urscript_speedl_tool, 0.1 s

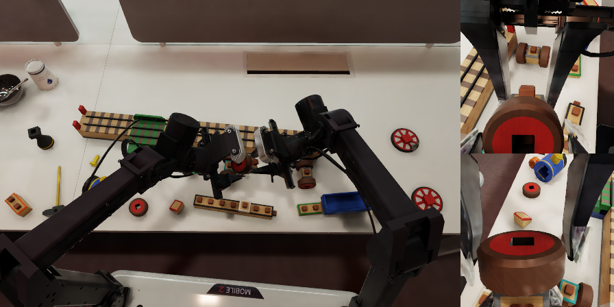R 52 690 306, -84 52 -14, -20 -5 98, 31. L 13 671 296, 78 60 18, 21 2 -98, 62. Camera 878, 0 90 44, 100 0 0

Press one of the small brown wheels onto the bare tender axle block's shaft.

speedl(in_tool([0.018, -0.006, 0.003, 0.01, 0.05, -0.06]), a=5) # right
rq_move(255) # right
speedl(in_tool([0.000, 0.000, 0.000, 0.00, 0.00, 0.00]), a=5) # left
rq_move(70) # left
